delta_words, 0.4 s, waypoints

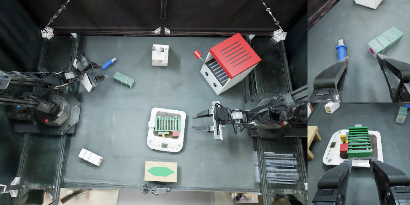R 159 887 195, -93 37 2, 2 1 100, 30. L -235 922 440, 72 52 46, 52 3 -85, 50. Camera 990, 0 95 30, 100 0 0

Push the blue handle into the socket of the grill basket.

R right 0 tipaway 0 close 2 L left 28 down 8 away 34 tipnear 2 ccw 6 tipleft 1 open 1
